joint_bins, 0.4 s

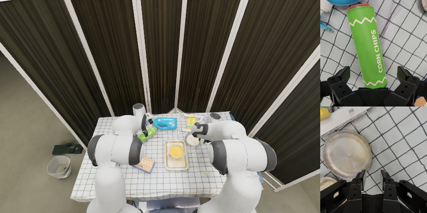R joints 6 11 -11 -136 11 148 -24, 511 -291 98, 3 6 -100, -57 -82 -7, 28. L joints -16 20 11 -120 -6 140 14, 586 190 116, 2 -1 -100, -87 -49 -1, 85. Camera -84 26 1127, 69 2 -72, 0 -100 -2

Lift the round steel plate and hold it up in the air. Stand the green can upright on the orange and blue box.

123 139 133 136 132 131 111 83 125 135 128 139 127 125 111 255
